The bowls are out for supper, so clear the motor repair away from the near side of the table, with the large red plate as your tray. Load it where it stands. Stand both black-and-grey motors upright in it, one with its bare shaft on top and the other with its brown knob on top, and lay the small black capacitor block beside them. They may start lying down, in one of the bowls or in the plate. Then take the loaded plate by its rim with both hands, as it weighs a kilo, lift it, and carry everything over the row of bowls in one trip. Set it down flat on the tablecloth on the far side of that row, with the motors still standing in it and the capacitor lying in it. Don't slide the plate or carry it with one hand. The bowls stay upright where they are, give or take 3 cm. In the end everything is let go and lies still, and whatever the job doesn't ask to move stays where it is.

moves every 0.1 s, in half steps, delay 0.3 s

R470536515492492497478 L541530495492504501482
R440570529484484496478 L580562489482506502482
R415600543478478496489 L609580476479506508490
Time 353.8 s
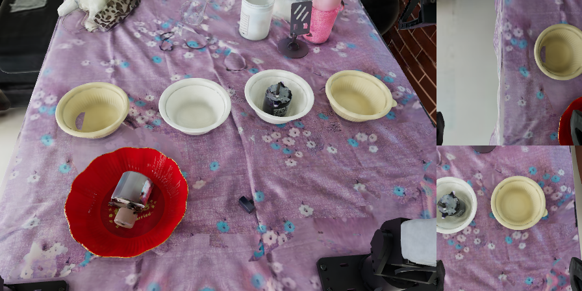C556 R578565348498588547600498507098 L402566329496589545599499511098

R408610546477480493500 L608578470484500514500
R408614546475480493500 L604576458494496519500
R408612544475480493500 L598576455501492524500
R408612546477480493500 L593574446511492525500
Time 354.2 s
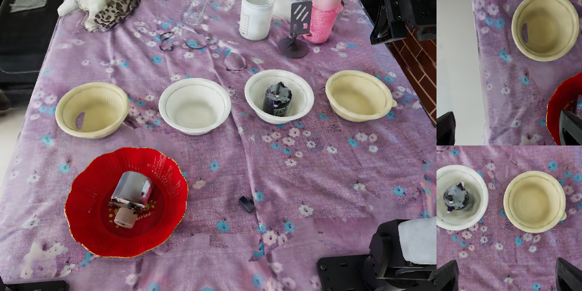C556 R568576353495592539598498518076 L418578326500594533600501499081

R404612545477480491500 L589572446519492526500
R415600539479480494500 L583570439531496524500
R423586535483482494500 L582570439540498519500
R442560536492488497500 L576566438551500510500
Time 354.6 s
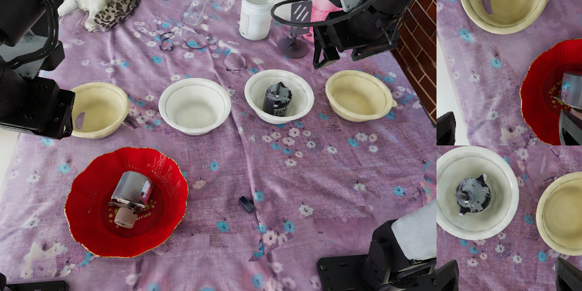C556 R553596361494597524595498531076 L439593316491595529598513487081

R451540537500490500500 L571562440556502502500
R469514529506494503500 L558550452553502496500
R479496524508498503500 L546536465550502490500
R484488518508498503500 L529522491540500484500
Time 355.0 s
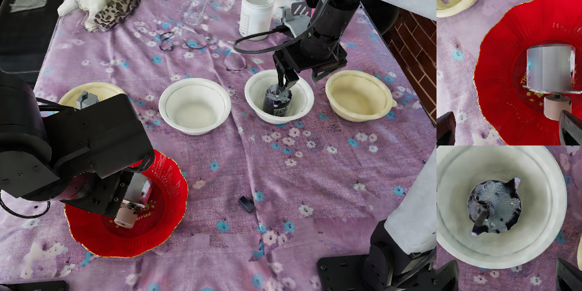C556 R542613364497600509592499540076 L455608301486589544593527476081

R484488518508498503500 L519520506532498486500
R484488518508498503500 L508508515523496491500
R484488516508498503500 L505498513517498496500
R484488516508498503500 L503492510513498495500
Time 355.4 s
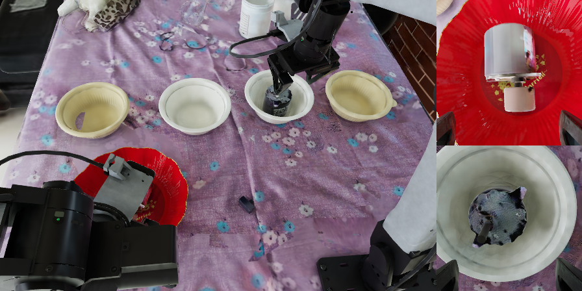C556 R541615365497600509591499541076 L463617294491579561592529475081

R484488516508498503500 L503492508511498495500
R484488516506498503500 L503494506508498497500
R484488514506498503500 L505494507508498497500
R484488514506498503500 L505494507506500497500
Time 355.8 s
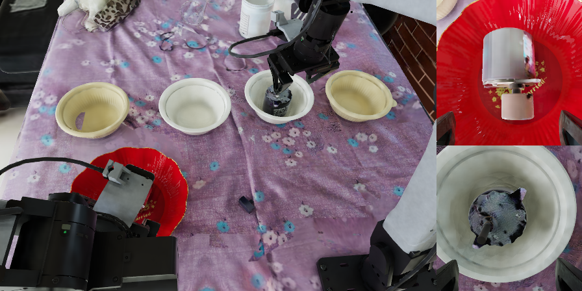C556 R541615365497600509591499541076 L463619295492576564593529477081

R484488516506498503500 L505494507506500497500
R484488516506498503500 L505492507506500497500
R484488514506498503500 L505492507506500497500
R484488514506498503500 L505492507506500497500
R484488514506498503500 L505492507506500497500
R484488514506498503500 L505492507506500497500
R484488514506498503500 L505492507506500497500
R486490513 L503494506506500497500
R491496509 L502494504
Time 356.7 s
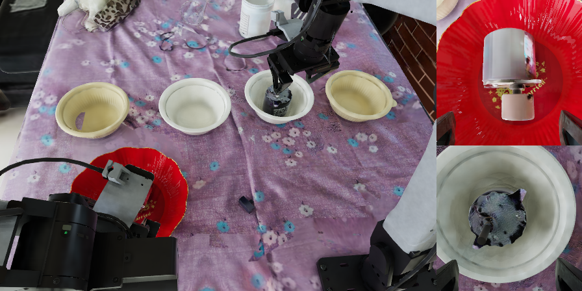C556 R541615365497600509591499541076 L463619295492576565593529478081

R495500506 L502496502
R498500504
R498498504
R498498504
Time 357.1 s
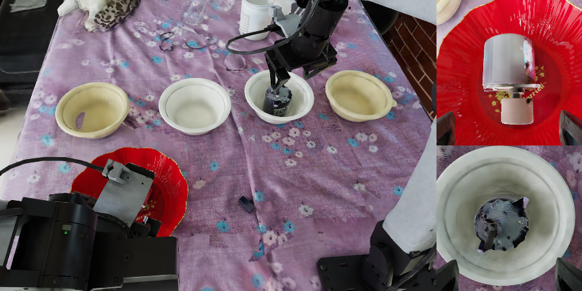C556 R540614367496599511591499542076 L464618295493575566593528478081

R498498504
R498498504
R498498504
R498500504
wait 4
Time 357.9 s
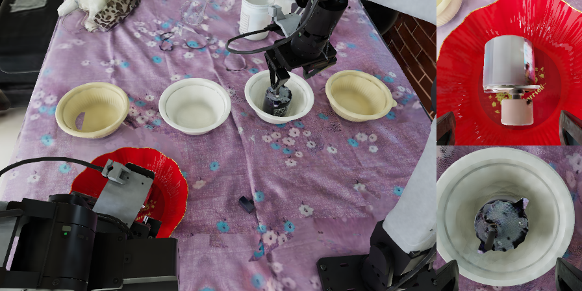C556 R539614367496599511591499542076 L464618295493574567593528479081

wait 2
L498522520
L498540536
L488536535497502508500
L484534532496504514500
L489534529497506512500
L487534525496506514500
L486534520494506515500
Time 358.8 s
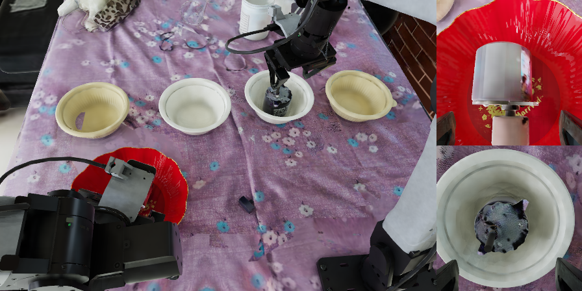C556 R539614367496599512591499542076 L465622300496574568595523480081

L490532517494504513500
L488530515493504511500
L489524509493504511500
L489522507493502511500
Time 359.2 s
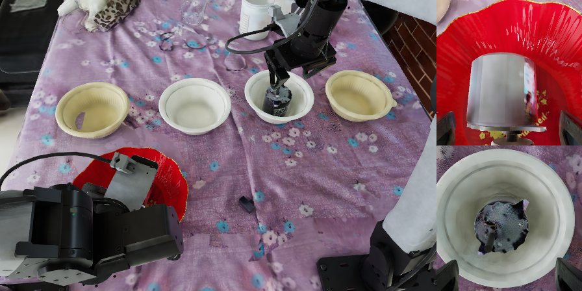C556 R539614367496599512591499542076 L465626304496573568595524480081

L493524507493502509500
L493524509493502507500
L491524507493502507500
L491524507493502507500
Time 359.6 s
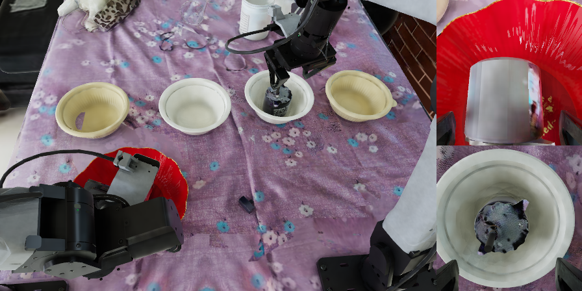C556 R539614367496599512591499542076 L464628306496573568594525479081

L492522503493502509500
L492518501491502509500
L492516499493502507500
L494514499493502505500
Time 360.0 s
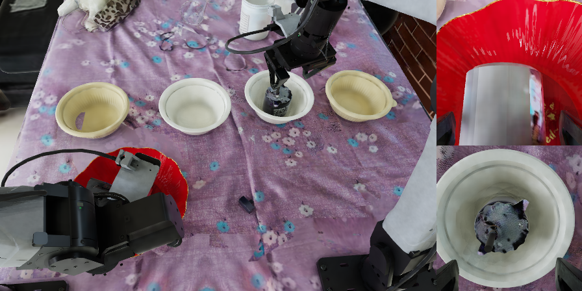C556 R539614367496599512591499542076 L464630307496573569594525479081

L494514499493500505500
L494512499493500505500
L494512499493500505500
L494512499493500505500
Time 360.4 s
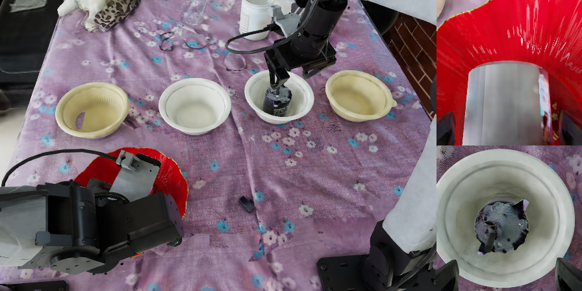C556 R539614367496599512591499542076 L464630308495573568594526478081

L494512499493502505500
L494512499493500505500
L494512499493500505500
L496512500493500505500
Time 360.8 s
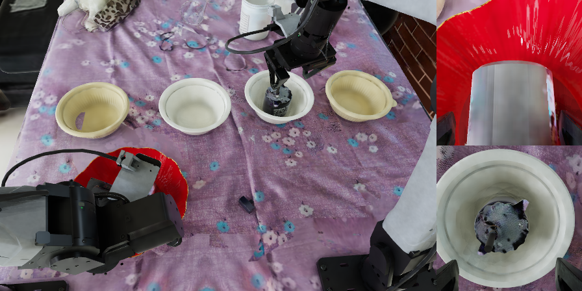C556 R539614367496599512591499542076 L464630308495573568594527478081

L496512500493500505500
L496512500493500505500
L496512500493500505500
L496510500493500505500
L496510502493500505500
L496510500493500505500
L496510500493500505500
L496510500493500505500
L496510500493500505500
L496510500493500505500
L498508500494502503500
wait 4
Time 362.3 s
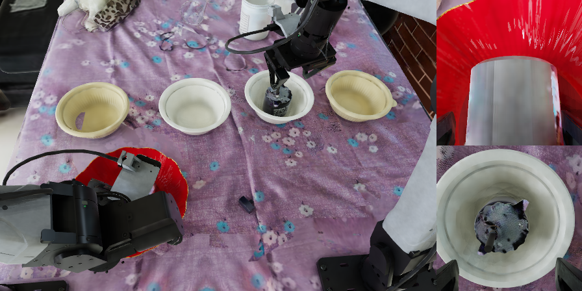C556 R539614367496599512591499542076 L463632307494574567594528478080

hold
L502498502500500500460
L502498502500500500460
L500496502502498500460
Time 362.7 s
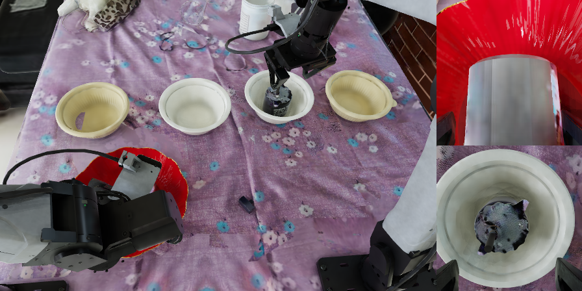C556 R539614367496599512591499542076 L463632307494575566593528477080

L502496502502498498460
L502496502502498498460
L502486504
L502476504
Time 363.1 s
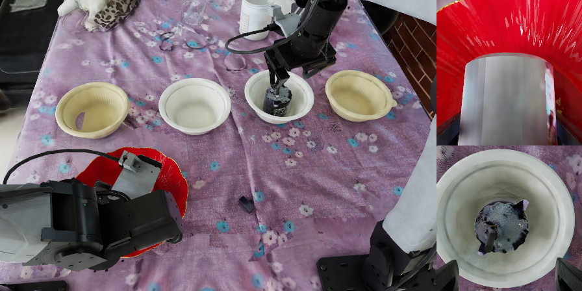C556 R539614367496599512591499542076 L463632307494575566593528477064

L505456509506498497490
L509438513511498495490
L516404520517498490490
L525372529524496485490
L527340531521492478490
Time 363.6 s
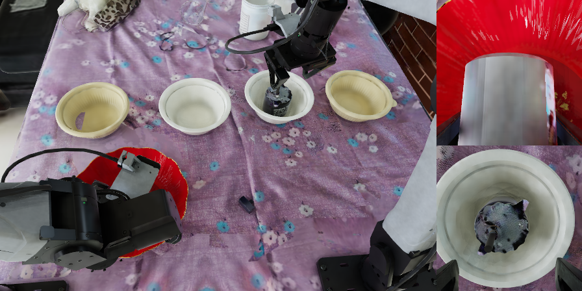C556 R539614367496599512591499542076 L461632306491577563592531476064

L521324529517486476490
L515358526502472464490
L514400522489460452490
L508448515478452449490
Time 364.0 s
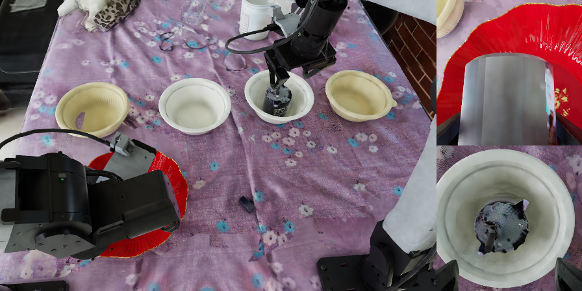C556 R539614367496599512591499542076 L461617306489578562591533476064

L507474507470450448490
L512484501468450448490
L514486500466450448490
L518486498464452448490
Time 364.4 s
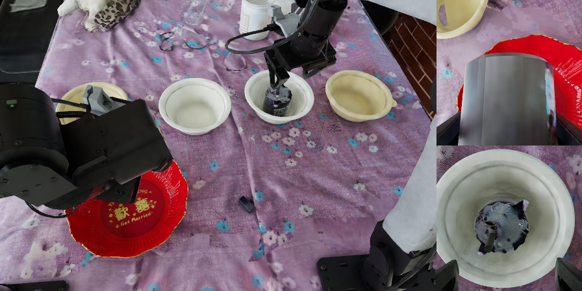C556 R539614367496599512591499542076 L460606308491586551598515492064

L518486498464452450490
L521484496464454450490
L523484497463456451490
L525482497465458452490
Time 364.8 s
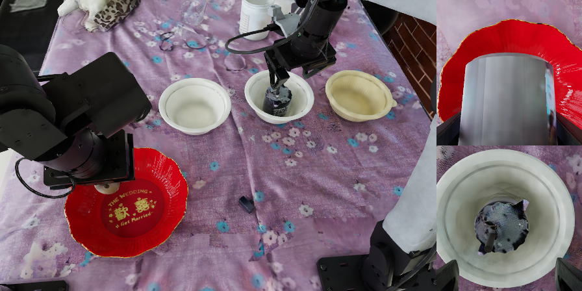C556 R539614367496599512591499542076 L459607308499595530598495518064

L527482497465460452490
L527480497465460454490
L527484495465462456490
L525486493465462456490
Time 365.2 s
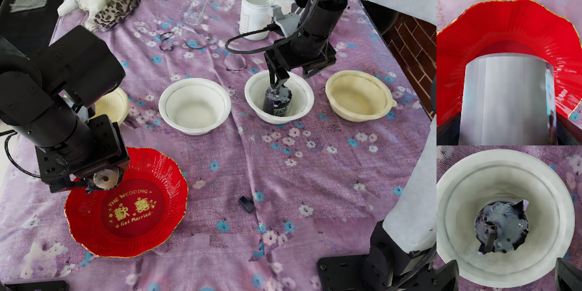C556 R539614367496599512591499542076 L458608308513599511588483544064

L523486491465464456490
L521490488464464460490
L520496486462466461490
L520496486464468462490
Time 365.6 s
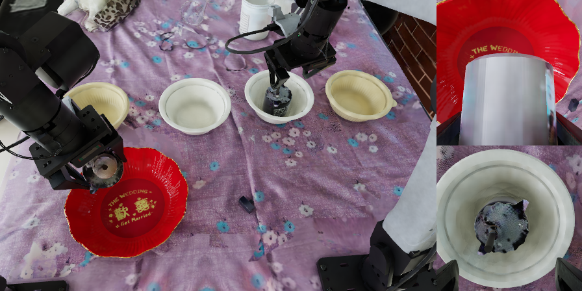C556 R539614367496599512591499542076 L458608309529596500573478565064

L519494488464468462490
L521492490466468462490
L523490491468468460490
L523488493472470463490
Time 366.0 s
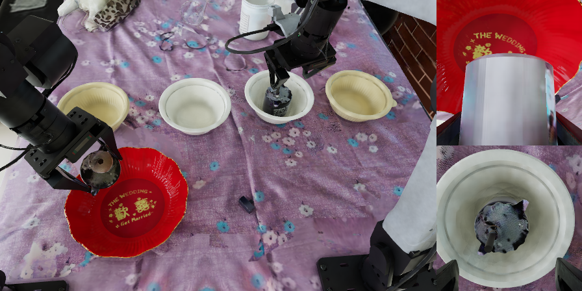C556 R539614367496599512591499542076 L457610309542590491556482581064

L523484495474472463490
L525484497478476465490
L525484497478478467490
L525482497480480467490
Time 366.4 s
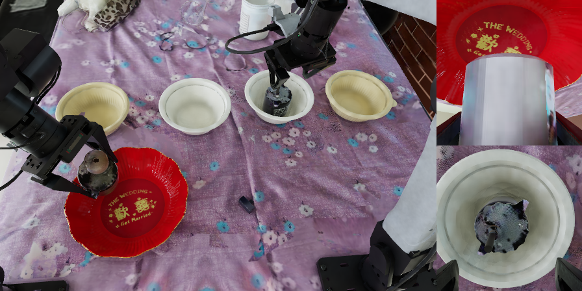C556 R539614367496599512591499542076 L456612308554583486540489591064

L524480499482480468490
L522480499483480470490
L522480501483480470490
L522490501485482470490
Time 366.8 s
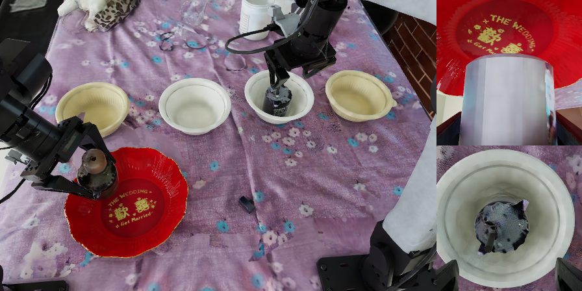C556 R539614367496599512591499542076 L455613308562577485529495595064

L524500501487486472490
L525494497489490477490
L523484497490492479490
L522478501494494479490
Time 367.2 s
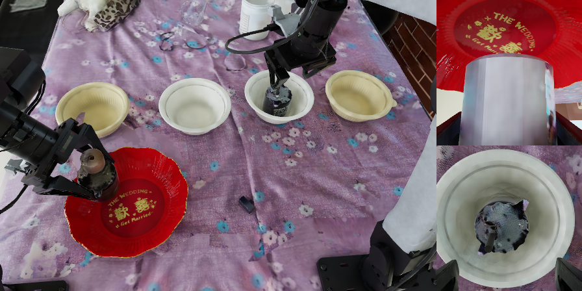C556 R539614367496599512591499542076 L455614309567573486521499598064

L522476501496494479490
L522478501496496479490
L522478501496496481490
L522478501496496481490
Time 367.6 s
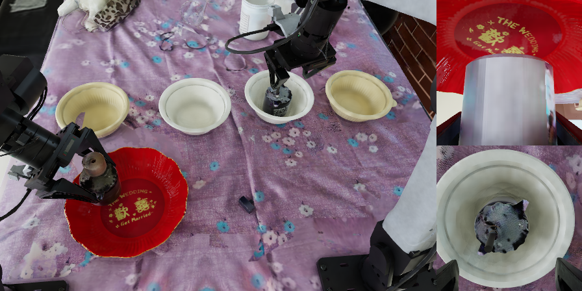C556 R539614367496599512591499542076 L455616308569571485519502598064

L520478500498496482490
L520478500498496482490
L520478500498496482490
L520478500498496482490
L520478500498496482490
L520478500498496482490
L516480500498496486490
L512484499499498490490
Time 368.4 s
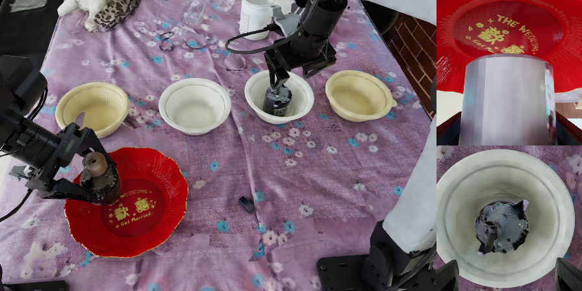C556 R539614367496599512591499542076 L456616308570570485519502598064

L510486501499498492490
L508488501501498492490
L508488501501500492490
L508494501503500492490
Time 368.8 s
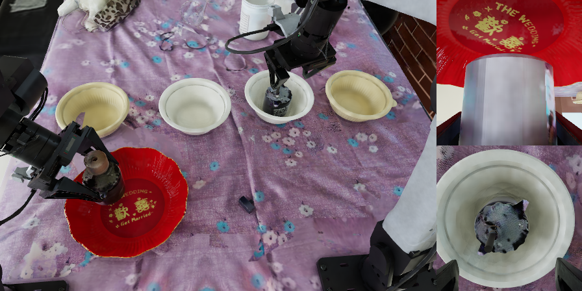C556 R539614367496599512591499542076 L457615308573567485518502598064

L508500501503500492490
L506502499503500492490
L506504499503500490490
L506506501505500491490
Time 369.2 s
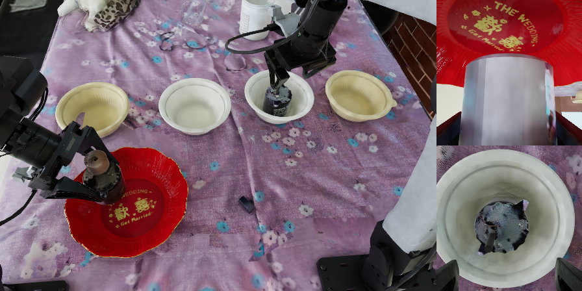C556 R539614367496599512591499542076 L457615308573567486517502598064

L506504501505500491490
L506504499505502491490
L508506499505502491490
L508504501505502491490
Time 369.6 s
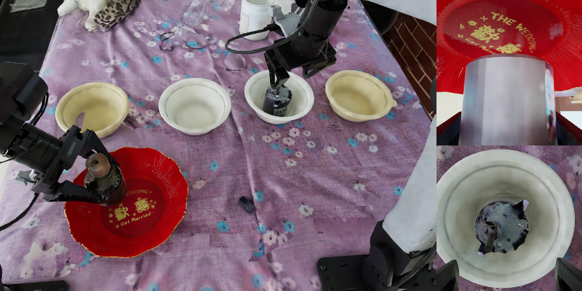C556 R539614367496599512591499542076 L457617309574567488517500599064

L508506499505502491490
L506506499505502491490
L506506499503502492490
L506506499503502492490
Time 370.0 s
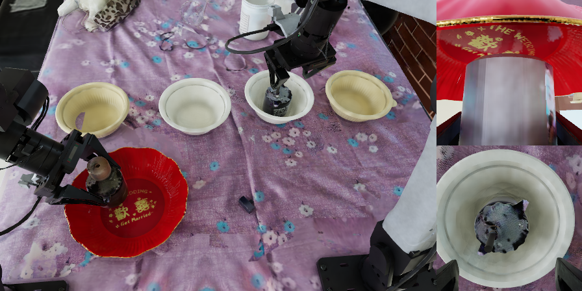C556 R539614367496599512591499542076 L457620309574566490516497599064

L508508501505502491490
L506508499503504490490
L506508497501504492490
L506508499501504492490
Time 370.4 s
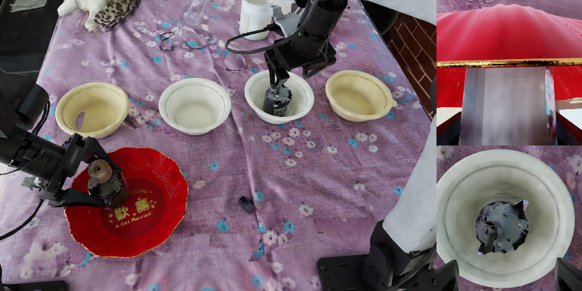C556 R539614367496599512591499542076 L457622309575566491516495599064

L508506499501502492490
L506508497497502494490
L507508493493502493490
L507508493491502493490
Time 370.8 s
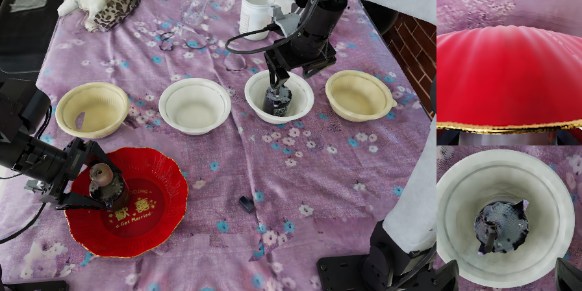C556 R539614367496599512591499542076 L457624309575565491516495598064

L507508493491502493490
L507510493491502495490
L503512494492502497490
L501516494492502499490
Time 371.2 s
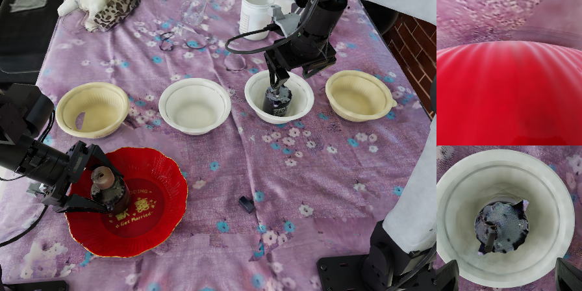C556 R539614367496599512591499542076 L457626308576564488516499599064

L499520492490502501490
L497522492492502503490
L495524491491502505490
L500500500500500500490
